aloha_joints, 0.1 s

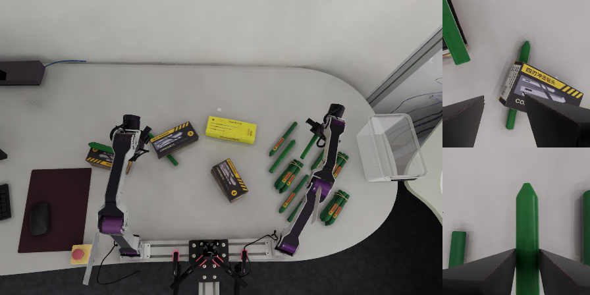R joints -23 138 121 -56 0 16, 491 -503 79, 26 -12 -96, -61 -79 -7, 21. L joints -4 103 92 -64 0 -58, 393 267 181, 27 0 -96, 79 -56 23, 38. Camera -7 14 1301, 33 -6 -94, -2 -100 5
[-0.065, 1.794, 1.602, -1.110, -0.007, -1.019, 0.43, -0.405, 2.401, 2.114, -0.980, 0.006, 0.282, 0.24]

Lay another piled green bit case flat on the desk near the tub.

[-0.015, 1.843, 1.656, -1.168, -0.063, -1.051, 0.43, -0.439, 2.501, 2.208, -0.979, 0.055, 0.260, 0.00]
